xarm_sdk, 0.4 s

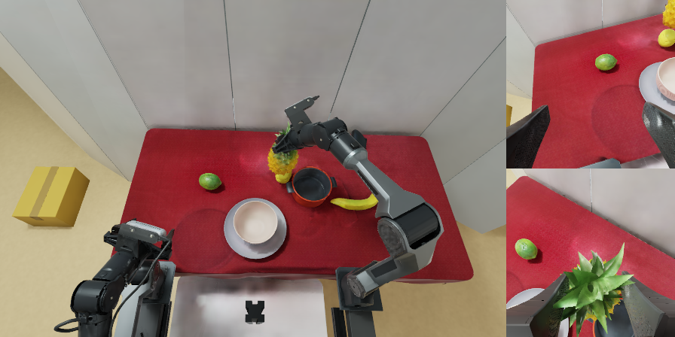R 390 -91 278, 51 36 -78, 57 -82 0, 56. L 100 271 256, 80 -12 -58, -22 -97 -10, 100. Camera -118 -4 962, 50 2 -87, 3 -100 0
right.set_servo_cartesian([389.5, -90.9, 277.5, -180.0, -38.7, 34.7])
right.set_gripper_position(473)
left.set_servo_cartesian([99.6, 271.1, 255.9, -170.7, -53.6, -20.0])
left.set_gripper_position(850)

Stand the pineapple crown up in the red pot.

right.set_servo_cartesian([365.6, -141.9, 276.0, -180.0, -37.4, 34.7])
right.set_gripper_position(128)
left.set_servo_cartesian([99.6, 271.0, 255.9, -170.7, -53.7, -20.0])
